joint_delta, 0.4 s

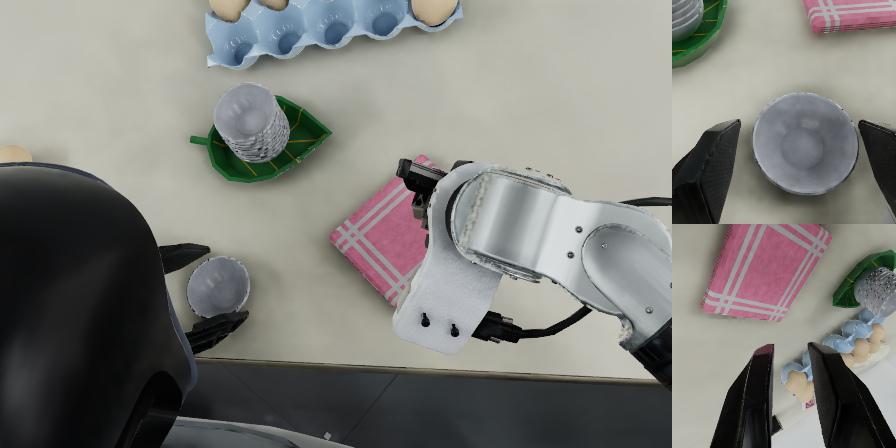R joints -35 -60 21 -35 -32 -24 70, 250 -85 107, 41 42 -81, 14 85 51, 19. L joints 11 50 -4 -28 -26 18 -29, 210 113 23, 54 -67 -51, -77 -64 1, 68. Camera -17 -195 727, 36 27 -89, 12 -96 -24

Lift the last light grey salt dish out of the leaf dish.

R500500500500500500500501 L500500500500500500500477
